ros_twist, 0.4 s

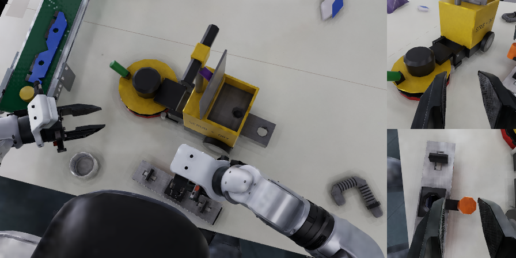R 186 4 92, 12 63 -77, 99 -17 1, 30. L 241 185 128, 48 -84 -26, -87 -50 1, 30. Camera 83 -36 761, 27 7 -96, 24 -97 0

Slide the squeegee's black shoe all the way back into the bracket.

right_twist: {linear: {x: 0.006, y: -0.032, z: -0.007}, angular: {x: 0.02, y: 0.03, z: 0.02}}
right_gripper: {position: 0.029}
left_twist: {linear: {x: 0.000, y: 0.000, z: 0.000}, angular: {x: 0.00, y: 0.00, z: 0.00}}
left_gripper: {position: 0.030}
